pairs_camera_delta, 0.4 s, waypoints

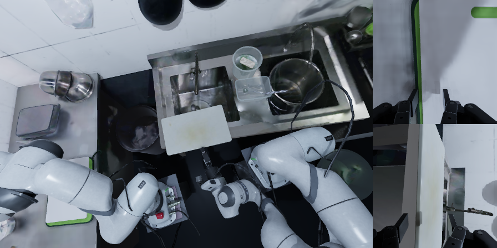R 92 153 1014, -34 -79 51, -19 -48 -86, 62. L -793 375 1023, 24 26 93, 96 -17 -20, 41. Camera 1024, -12 -26 -96

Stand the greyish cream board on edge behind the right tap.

R: position x=-7 y=-20 z=+25 rotation rx=+0.1 ry=-0.8 rz=+0.6 grip=+1 | L: position x=-3 y=-3 z=+0 rotation rx=+0.8 ry=-0.5 rz=+0.3 grip=+1
